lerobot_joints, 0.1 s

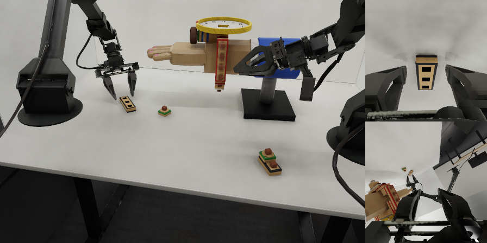R joints 5 -11 59 76 67 78, 202 -83 234, 0 90 -43, -85 22 47, 47. L joints 10 48 -11 -14 79 -23, 415 322 32, -37 -31 -88, 63 -78 1, 55. Camera -451 -73 476, 84 17 -52, 20 -98 0
{"right_j1.pos": 5.3, "right_j2.pos": -11.2, "right_j3.pos": 59.0, "right_j4.pos": 76.1, "right_j5.pos": 66.8, "right_j6.pos": 77.6, "right_grip.pos": 70, "left_j1.pos": 10.5, "left_j2.pos": 47.9, "left_j3.pos": -11.5, "left_j4.pos": -14.3, "left_j5.pos": 79.3, "left_j6.pos": -22.9, "left_grip.pos": 82}

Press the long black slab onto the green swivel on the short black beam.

{"right_j1.pos": 5.3, "right_j2.pos": -11.2, "right_j3.pos": 59.0, "right_j4.pos": 76.1, "right_j5.pos": 66.8, "right_j6.pos": 77.6, "right_grip.pos": 72, "left_j1.pos": 9.8, "left_j2.pos": 49.1, "left_j3.pos": -10.7, "left_j4.pos": -14.4, "left_j5.pos": 79.0, "left_j6.pos": -22.4, "left_grip.pos": 82}
